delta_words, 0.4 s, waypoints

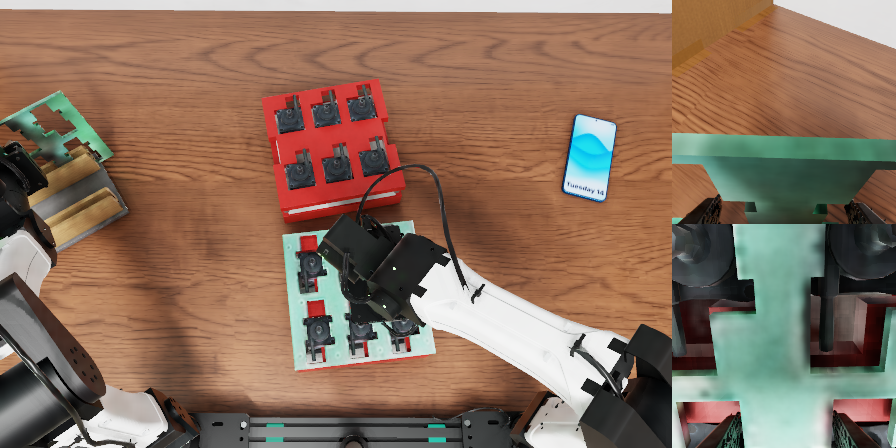R 66 807 156, -2 100 9, 99 1 11, 36. L -494 744 358, -49 45 75, 84 1 54, 48. Camera 903, 0 95 32, 100 0 0

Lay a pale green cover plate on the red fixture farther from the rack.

R right 1 down 8 tipaway 0 close 36 L open 1
